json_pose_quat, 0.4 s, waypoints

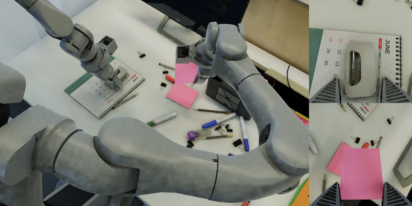R 563 -166 186, 36 27 -89, 79 42 44, 72. L 484 132 28, 34 -4 -94, -11 -99 0, 71. Camera -159 -395 1074, 50 27 -82, 48 -88 1
{"right": {"position": [0.563, -0.166, 0.186], "rotation": [0.089, 0.496, 0.837, 0.213], "gripper": 0.072}, "left": {"position": [0.484, 0.132, 0.028], "rotation": [0.010, 0.983, -0.052, 0.175], "gripper": 0.071}}

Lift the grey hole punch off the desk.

{"right": {"position": [0.631, -0.235, 0.208], "rotation": [0.195, 0.334, 0.912, 0.138], "gripper": 0.061}, "left": {"gripper": 0.072}}
